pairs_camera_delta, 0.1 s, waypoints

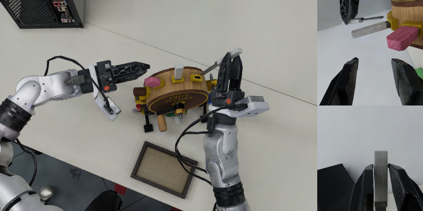R 146 -93 710, 11 -99 -13, 83 1 56, 16. L -33 -76 745, 96 -22 17, -15 7 99, 40. Camera 942, 0 -30 -95

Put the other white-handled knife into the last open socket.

R: position x=-4 y=+2 z=+5 rotation rx=-0.5 ry=+0.6 rz=+0.1 grip=-16 | L: position x=+0 y=+1 z=+0 rotation rx=+0.3 ry=+0.5 rz=+0.1 grip=+1
